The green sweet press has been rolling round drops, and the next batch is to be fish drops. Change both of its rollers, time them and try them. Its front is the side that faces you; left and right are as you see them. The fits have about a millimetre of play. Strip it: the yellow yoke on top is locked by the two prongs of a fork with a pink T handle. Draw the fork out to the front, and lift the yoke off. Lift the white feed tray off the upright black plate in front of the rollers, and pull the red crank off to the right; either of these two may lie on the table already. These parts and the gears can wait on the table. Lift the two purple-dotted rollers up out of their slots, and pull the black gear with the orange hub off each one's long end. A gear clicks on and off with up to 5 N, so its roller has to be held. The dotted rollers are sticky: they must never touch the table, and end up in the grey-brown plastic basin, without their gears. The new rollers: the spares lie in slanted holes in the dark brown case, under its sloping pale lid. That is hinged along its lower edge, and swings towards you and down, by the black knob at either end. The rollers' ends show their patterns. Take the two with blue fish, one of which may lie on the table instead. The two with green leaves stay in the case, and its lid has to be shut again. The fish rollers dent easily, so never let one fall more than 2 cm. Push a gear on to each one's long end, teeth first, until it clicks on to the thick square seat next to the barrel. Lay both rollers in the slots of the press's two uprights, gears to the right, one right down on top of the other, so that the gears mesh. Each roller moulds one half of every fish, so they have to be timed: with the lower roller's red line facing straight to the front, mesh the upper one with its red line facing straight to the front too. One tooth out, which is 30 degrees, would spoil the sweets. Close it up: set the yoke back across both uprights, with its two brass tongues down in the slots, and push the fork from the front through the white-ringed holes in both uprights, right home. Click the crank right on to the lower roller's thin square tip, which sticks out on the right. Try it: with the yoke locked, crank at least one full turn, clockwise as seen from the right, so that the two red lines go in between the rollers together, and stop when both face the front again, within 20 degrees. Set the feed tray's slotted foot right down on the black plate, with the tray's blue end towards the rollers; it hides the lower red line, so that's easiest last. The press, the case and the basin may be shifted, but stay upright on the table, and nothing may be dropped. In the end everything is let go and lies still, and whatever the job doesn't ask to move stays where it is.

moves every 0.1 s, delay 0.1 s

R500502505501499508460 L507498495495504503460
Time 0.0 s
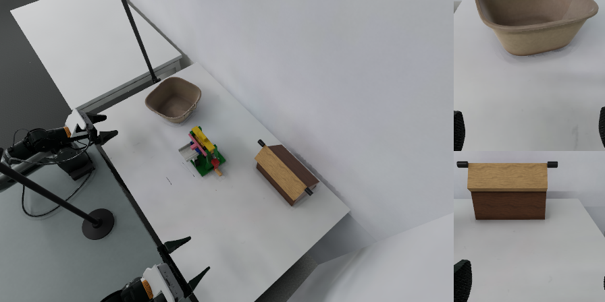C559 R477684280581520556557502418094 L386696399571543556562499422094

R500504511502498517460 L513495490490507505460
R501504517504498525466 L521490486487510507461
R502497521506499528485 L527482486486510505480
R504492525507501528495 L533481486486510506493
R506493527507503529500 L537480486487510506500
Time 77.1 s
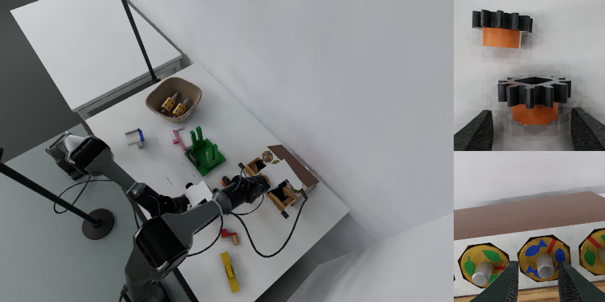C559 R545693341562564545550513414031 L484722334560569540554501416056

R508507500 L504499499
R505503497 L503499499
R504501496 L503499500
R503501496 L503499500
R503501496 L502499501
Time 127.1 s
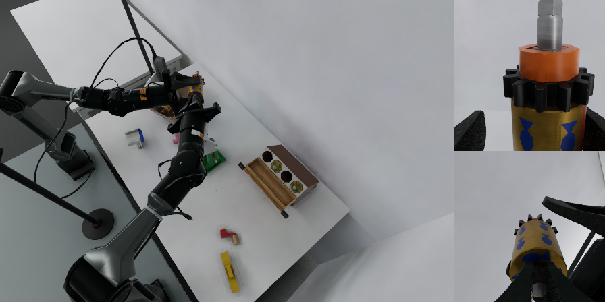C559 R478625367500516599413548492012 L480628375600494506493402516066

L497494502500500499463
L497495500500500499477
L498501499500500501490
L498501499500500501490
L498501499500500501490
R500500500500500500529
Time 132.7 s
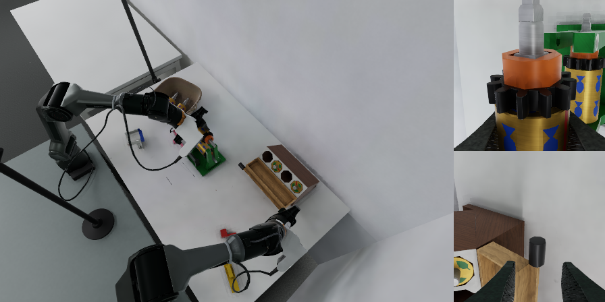C559 R541696305538583541433555451035 L477682379546586523433551446040

L498503501
L499502501
hold
hold
hold
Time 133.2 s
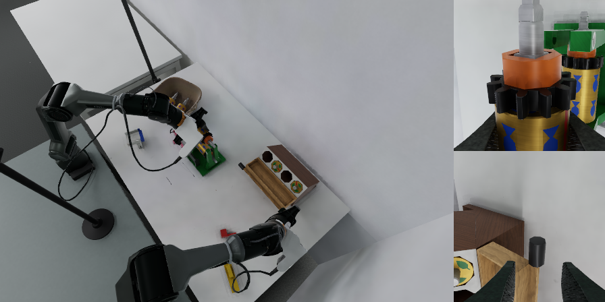C559 R541696305538583541433555451035 L477683379546586523433550446040

R503507504 L499506501501498502490
R507515508 L499512502502497503490
R510521511 L499515502502498503490
R511522514501500500500 L499516501502499503490
R512519516 L499512500
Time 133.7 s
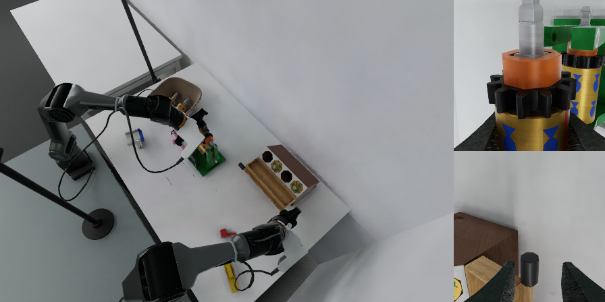C559 R543702305538584539431554451035 L477686380544586525434550444040

R513515517502500498500 L499507500
R510506513502499497500 L498504501
R505501509502499498500 L497502502
R503494507502499497500 L497501503
R502492506501499498500 L497499504
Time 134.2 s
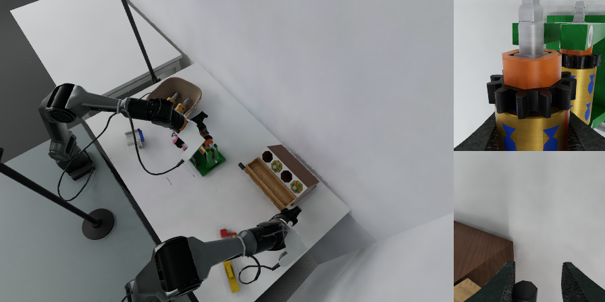C559 R546709309538583540431554453035 L476689380542587525433549444040

R502493505 L497499504502501501490
R501493505 L498499503
R501494503 L499500502503501501490
R500495503 L499502502503501501490
R500497501500499499477 L499505502503500501490
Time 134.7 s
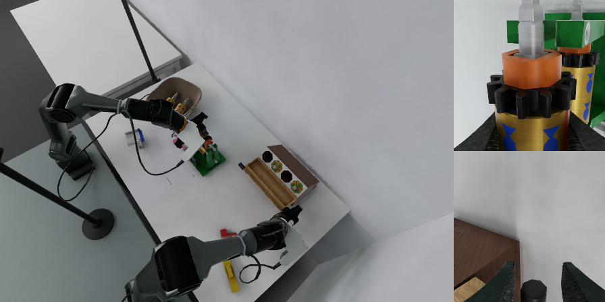C559 R546708310539583540431555453035 L476690380542587526433549445040

R500497501500499500477 L499509502503500502490
R499498500500499500488 L499513501504500503490
L499517500504500504490
R498487500502499498500 L499513500503500503490
R497476499503499497500 L499508500
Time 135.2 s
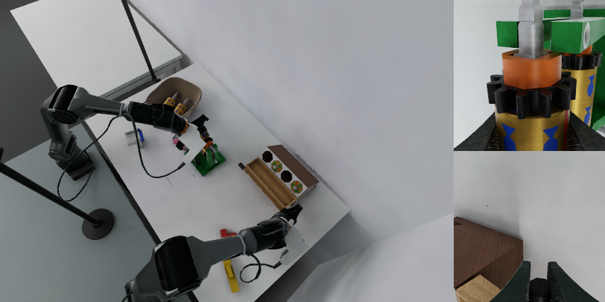C559 R547708310539582541432556452016 L476694380541587529432550446040

R500465502504499495507 L499504501
R504461505505500494500 L499502501
R510462509505500494500 L499502502
R516464513505501495500 L498502502
R522469516505501495500 L498501501
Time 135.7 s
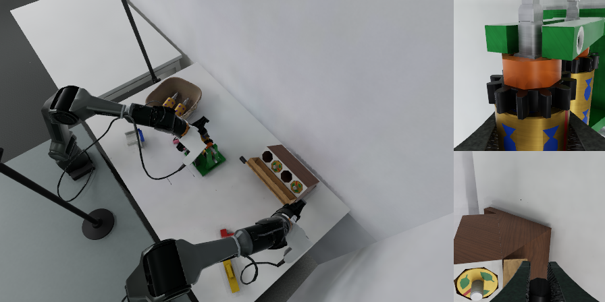C559 R549694312545577545437563455016 L476694380541587529432550447040

R526474519505501494500
R528482520505501494500
R531487522505501494500
R531495522505501494500
R531501521505501494500
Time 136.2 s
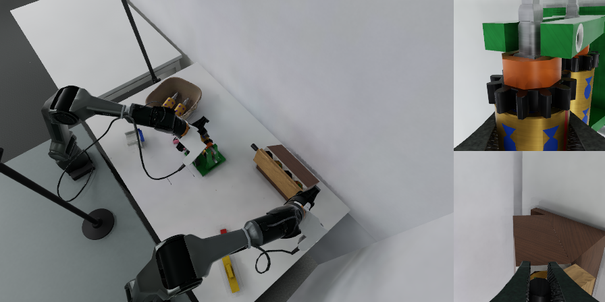C559 R560687320550572549442569458016 L476694380540587530431550447040

R521502514504502495500
R513501508503502497500
R504499501
R501497498501502499500
R501497499
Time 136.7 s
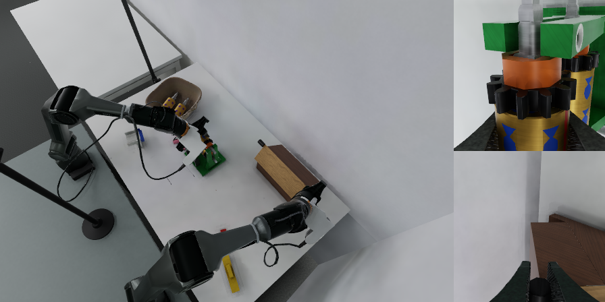C559 R564688323551569550443572459016 L476694380540587530432550447040

R501498499
R501498499
R501497499
R501498499501502499519
R501498499501501499519
R502497499501501499511
R503494499
R503494500
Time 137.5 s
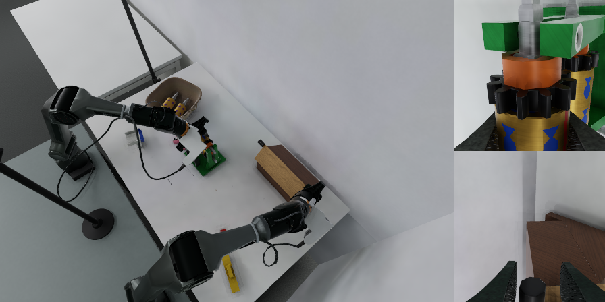C559 R563689323551570550443571459033 L476694380540587530432550447040

R502495500
R494488493
R486480486
R476480477497498498537
R470485470493496498537
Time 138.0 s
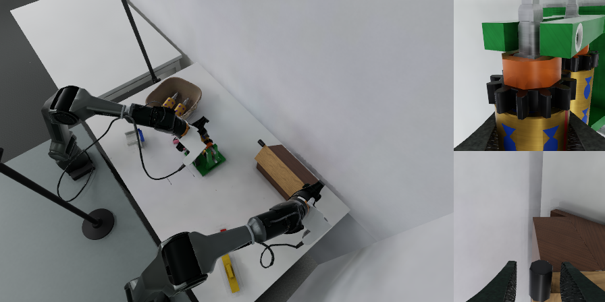C559 R561684321553568551444573460040 L476694380540587530432550447040

R462502464486491496523
R457516461480487495500
R453526459476484493500
R453528458475483492500
R453528457475483490500
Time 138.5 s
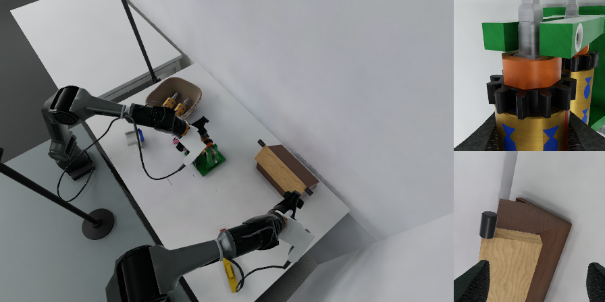C559 R540683307551574544460566436070 L476694380540587530432550447040

R453528457476482490500
R453529456476482490500
R452530456476482490500
R451530456476482489500
R451530455476482489500
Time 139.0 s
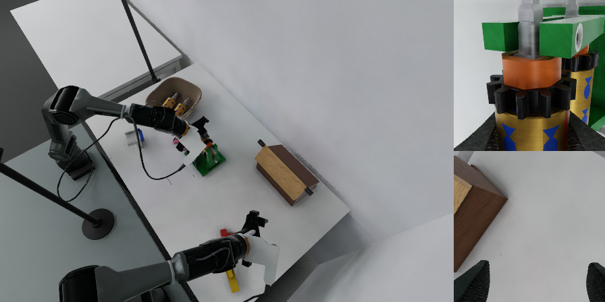C559 R518689290555576535489548413070 L476694380540587530431550447040

R452531455475482489500
R452531456475482488500
R454531459475483488500
R457531461475484488500
R465530466478487490500
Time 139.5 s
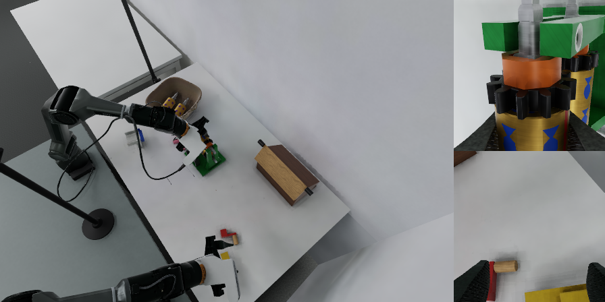C559 R496695274565571527520519404070 L476694380540587530431550447040

R471529471480489492500
R484523482486494497500
R493518491492497502500
R500514495496500505500
R501513496496501506500
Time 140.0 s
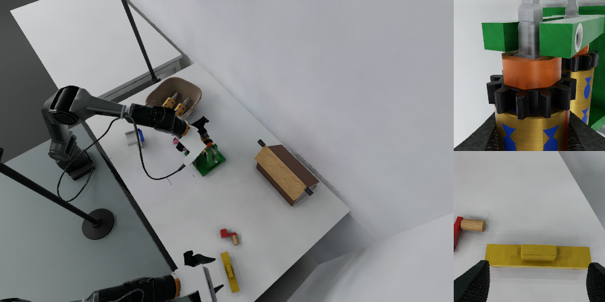C559 R489698268572566523531500405070 L476694380540587530431550447040

R501514497497501506500
R501514497498501507500
R500513499498500506500
R499511499498500506500
R499507499499500504500
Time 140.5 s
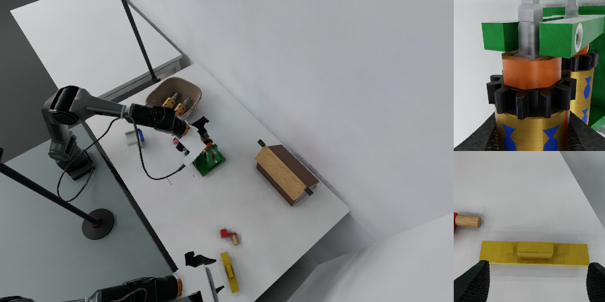C559 R489700268569569522530500405070 L476694380540587530431550447040

R499505500
R500502500
hold
hold
hold
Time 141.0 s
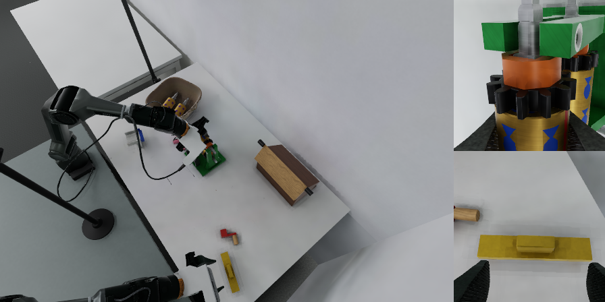C559 R489702267568570521530500405070 L476694380540587530431550447040

hold
R507507502 L501508500
R514514504 L501515500
R518519506 L501517500
R519521508 L501518500
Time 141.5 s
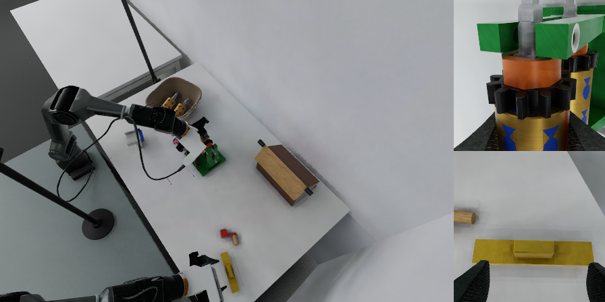C559 R492705268567571520529500404070 L476696380541586530431550448040

R519521509 L501518500
R519520509 L502517500
R512511507501498497500 L502514500
R505503505501498497500 L502510500
R500499502 L502507500
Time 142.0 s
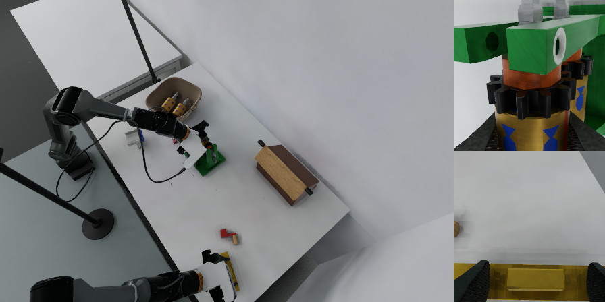C559 R499713270567571520529500404070 L476700380540587530431550448040

R498499501 L502506500
R497499501 L502506500
R498499501 L502505500
R498499501 L502504500499500500517
R498499501 L502503500499500500517
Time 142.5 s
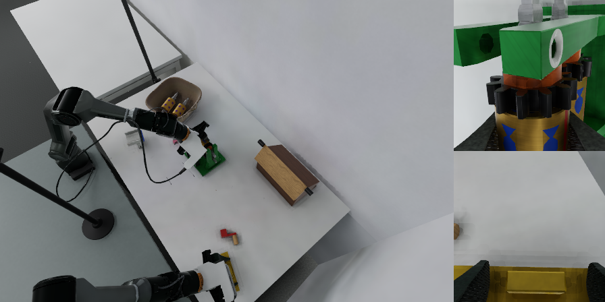C559 R499713270568571520529499404070 L476701380540587530431550447042

R499499501 L502502499499500500512
L502501498
L502499498
L502499498
L495488494
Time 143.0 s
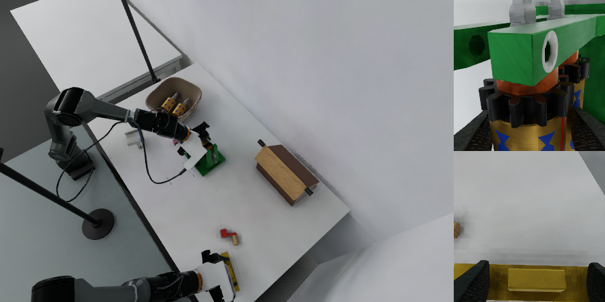C559 R498713270568571521530499405070 L475702380539587530431549447056

L488476491
L481465489
L476459486500499501500
L468467490497496502537
L462475494495492502537
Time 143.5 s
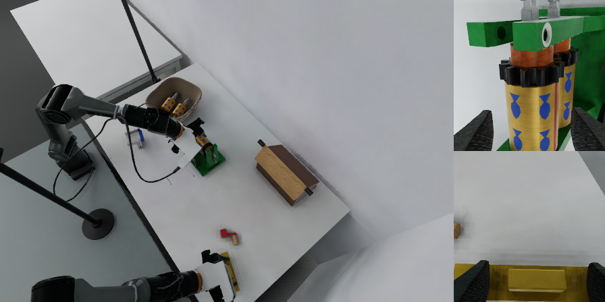C559 R498713270568571521530499404070 L470690377540587529432550446070

L452489502491486501523
L445500506488482501500
L438508510485478500500
L436510513483475498500
L435512513483472495500
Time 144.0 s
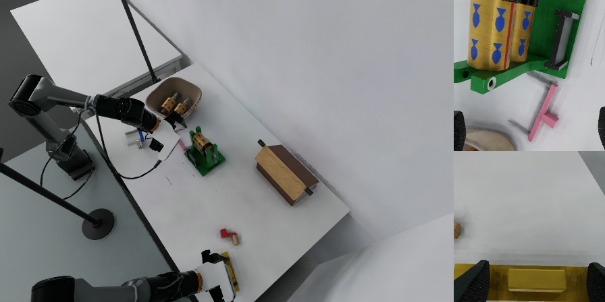C559 R498713270568571521530499404070 L448687379534591524448540424093

L435513512483471494500
L436515512483469492500
L435517511482468491500
L436520510482466489500
L437521510483465488500
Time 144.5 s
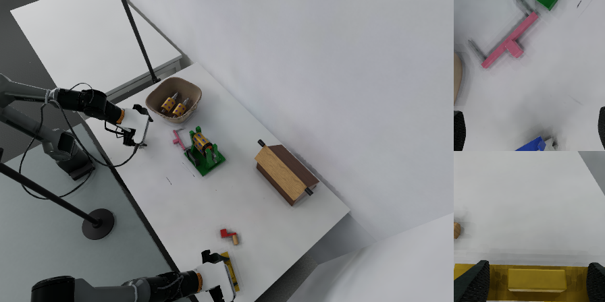C559 R498713270568571521530499404070 L419690386538591519491524403093

L442523509484465487500
L446524508486466486500
L458523506488471488500
L467521505490476490500
L483516502493486495500
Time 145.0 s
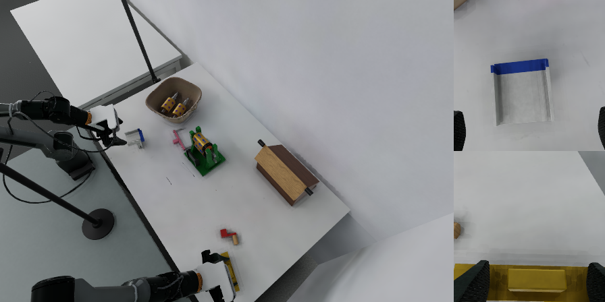C559 R498713270568571521530499405070 L397696390548585523537505407093

L494511500496493499500
L501508500497498501500
L503507500498499502500
L503508500499500503500
L503509500498500503500
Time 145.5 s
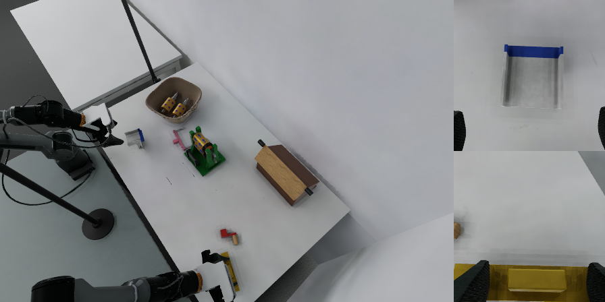C559 R498713270568571521530499405070 L395697390549583524543500410093

L502507500
L501505500
L501504500
L500502500
hold
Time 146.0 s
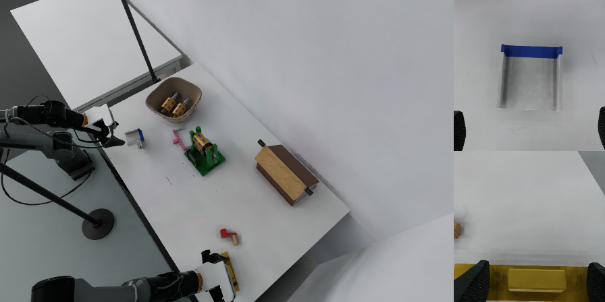C559 R498713270568571521530499405070 L395698390548584523543500410093

hold
hold
hold
R500500500500500500460 L508510504
R500500500500500500460 L516519508
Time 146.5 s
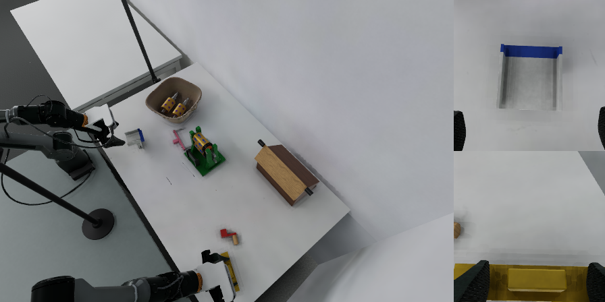C559 R498713270568571521530499405063 L396699390548585523543500410093

R500500500500500500470 L519525509
R500500500500500500489 L519524509
R500500500500500500490 L517523508
R500500500500500500490 L515522507
R500486501500500500490 L510514505
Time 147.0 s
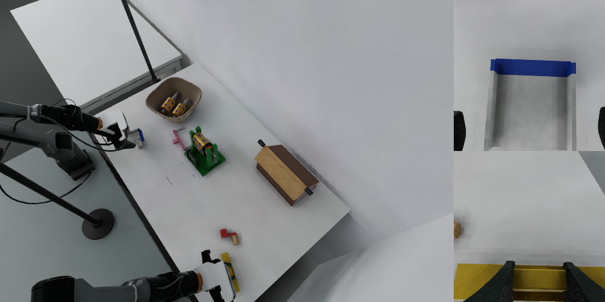C559 R498713270568571521530499405036 L403711393546586522543501410093

R501473501 L506505503
R501466507501498501490 L502499501
R500466512501496501490
R496474523502493504490
R493481532502491506490
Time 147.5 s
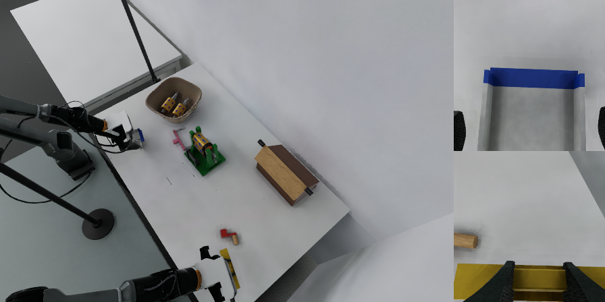C559 R498703273566572523533501406036 L404712394546586522543501410093

R488482546502488508490
R484481556502486510490
R480480562500486511490 L501498500
R478480564498486511490
R476479565496488509490
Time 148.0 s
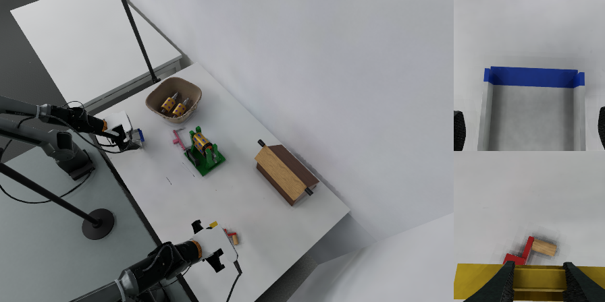C559 R491694297549579538552508415036 L404712394547586523543500410093

R475478565495488507490
R473476566495491504490
R472476567494492501490
R471475567495495498490
R472475567496496495490
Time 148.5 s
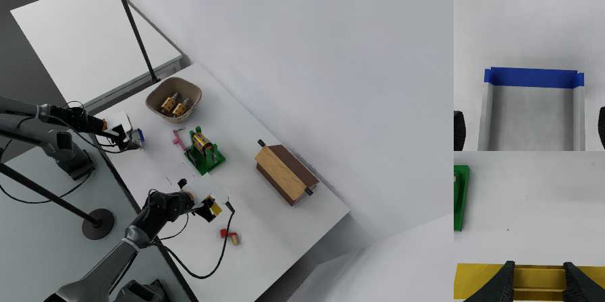C559 R480685327538584540565507424036 L404712394547585523543500410093

R472474566498499492490
R473472564500501490490
R474470561503504488490
R476467558506506486490
R483468546508508486490
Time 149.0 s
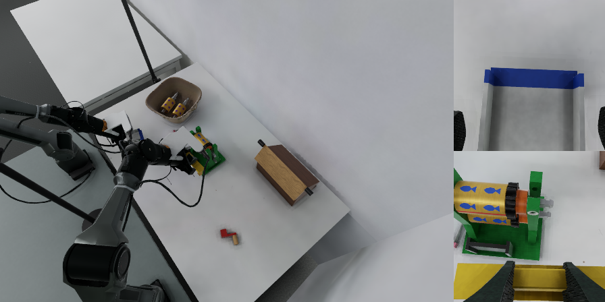C559 R467678356543580541567502425036 L404712394547585523543500410093

R490468535508508487490
R500473515506507490490
R508476501503505492490
R512478493502504494490
R513478491502503494490
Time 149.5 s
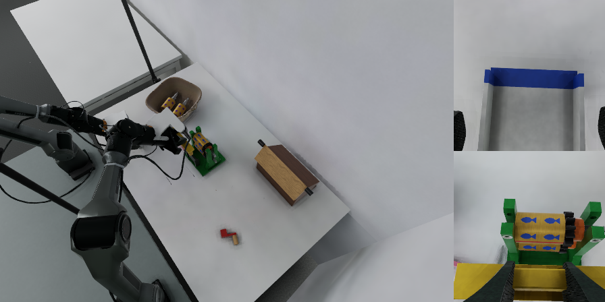C559 R460675370551574543563502422036 L404712394547585523543500410093

R513478491502503494490
R513479491502503494490
R517483497502502495490
R521489506502502497490
R517494507
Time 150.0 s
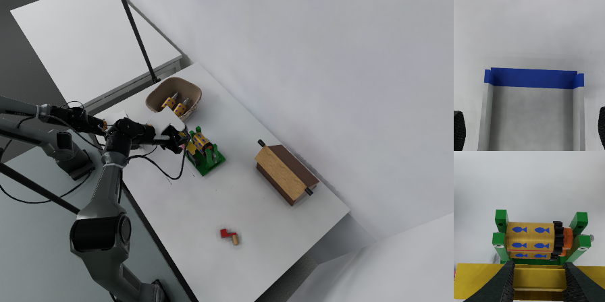C559 R464671369555571543561501421036 L404712394547585523543500410093

R511499504
R505501502
R503501501
R503501501
R503501501
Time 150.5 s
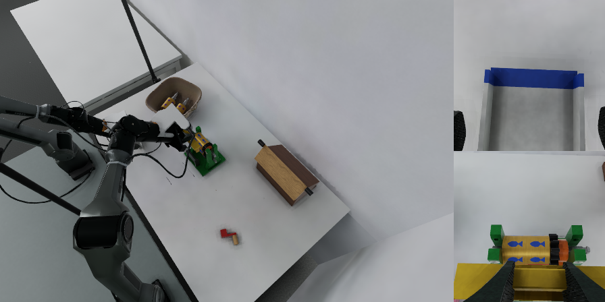C559 R466671370556571543560501420036 L404712394547585523543500410093

R502501501
hold
hold
hold
hold
R510503509 L500500500501500500460
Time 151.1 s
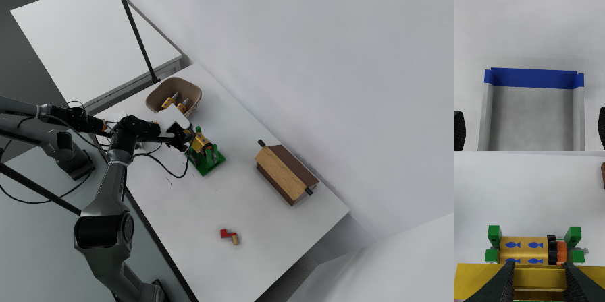C559 R467671370556571543560500420036 L404712394547585523543500410093

R520506517500499499490 L500500500501500500460
R526509523 L500500500501501500468
R526509524501498500490 L500500499500501500488
R515509517 L500500499500501500488
R505509509 L500500499500500500488
